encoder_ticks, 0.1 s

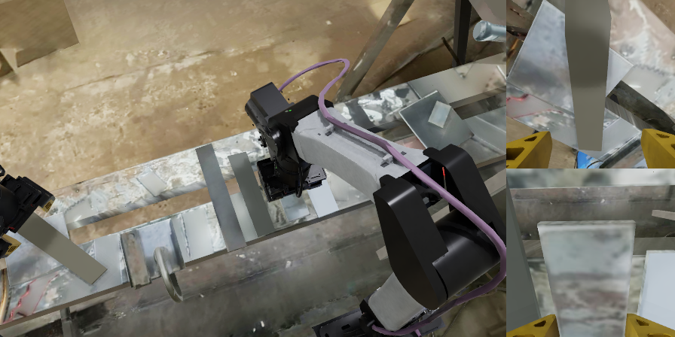R joints 11 97 59 -52 0 13, 276 -178 37, 0 0 -100, -4 -100 0, 41. L joints 4 109 88 -70 1 -32, 351 252 101, -1 -2 -100, 60 -80 1, 60. Camera 39 -17 804, 36 -14 -92, -36 -93 0
2173,3153,2718,1456,2051,2197,41,2095,3285,3054,1246,2061,1680,60

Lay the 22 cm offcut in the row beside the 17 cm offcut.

2177,3174,2711,1474,2048,2206,0,2101,3286,3033,1272,2050,1695,60
